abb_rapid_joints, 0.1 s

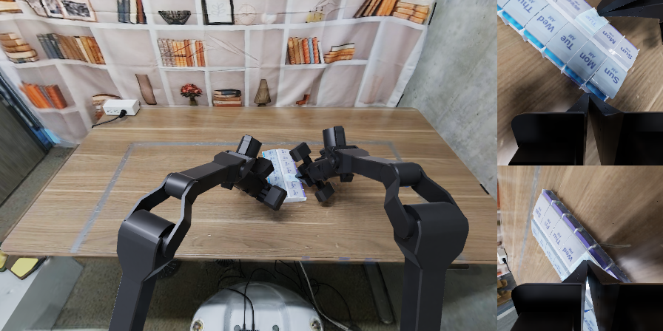R joints 3 126 88 -18 -24 58, 526 -152 36, 49 43 -76, -56 -51 -65, 0. L joints -27 132 100 -30 21 10, 458 -47 22, 22 -51 -83, -70 -68 23, 0. Camera 0 17 632, 70 -1 -72, -2 -100 -1
T_ROB_R: MoveAbsJ [2.8,125.9,88.2,-18.4,-23.7,58.1], vmax, fine, tool0;
T_ROB_R: g_MoveTo 0.0;
T_ROB_L: MoveAbsJ [-26.7,132.4,100.0,-30.3,21.2,10.5], vmax, fine, tool0;
T_ROB_L: g_MoveTo 0.0;

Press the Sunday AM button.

T_ROB_R: MoveAbsJ [2.8,126.8,88.1,-19.1,-23.5,57.8], vmax, fine, tool0;
T_ROB_R: g_MoveTo 0.2;
T_ROB_L: MoveAbsJ [-25.8,131.0,99.3,-30.9,22.1,11.4], vmax, fine, tool0;
